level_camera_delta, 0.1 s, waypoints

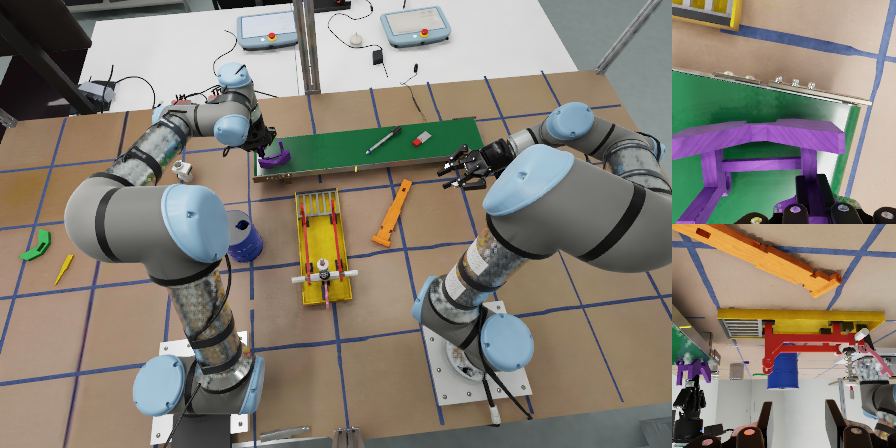R 282 802 505, -88 43 -22, 24 -1 -97, 38. L -264 897 677, 0 100 0, -94 0 -34, 11. Camera 1019, -2 91 42, 100 2 0

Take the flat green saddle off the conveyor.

R500500501500500500499 L500498500500501500489
